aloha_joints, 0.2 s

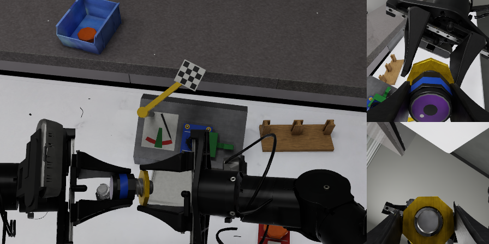R joints 29 88 -56 87 53 37, 247 40 267, 6 95 -30, -83 -12 -55, 47. L joints -9 70 -41 -85 61 117, 236 76 275, 31 -91 -28, -94 -25 -23, 34. Camera 18 -46 758, 57 10 -81, 18 -98 0
[-0.156, 1.214, -0.711, -1.485, 1.064, 2.042, 0.34, 0.507, 1.531, -0.984, 1.518, 0.931, 0.650, 0.47]

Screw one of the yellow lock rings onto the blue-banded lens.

[-0.158, 1.217, -0.710, -1.489, 1.064, 2.046, 0.00, 0.514, 1.526, -0.975, 1.527, 0.921, 0.645, 0.66]
